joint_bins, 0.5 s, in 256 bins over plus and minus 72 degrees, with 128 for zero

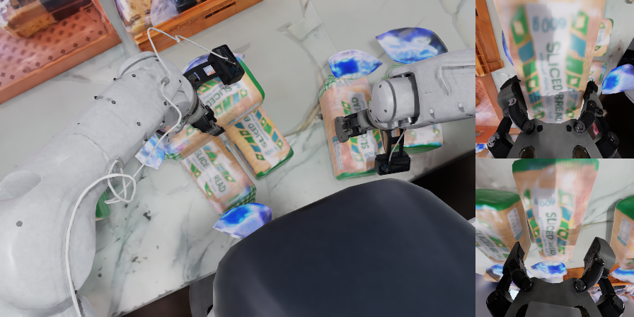R joints -130 51 88 -120 -110 -23 -9, 283 -335 130, 1 1 -100, 25 97 1, 119. L joints -39 -91 57 -83 -27 -25 -24, 445 -9 245, 6 -29 -95, -98 -17 0, 108. Camera 193 28 1072, 15 -7 -99, -41 -91 0

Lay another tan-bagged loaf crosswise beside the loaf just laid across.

106 130 137 145 128 132 130 255 139 127 128 133 134 132 130 171
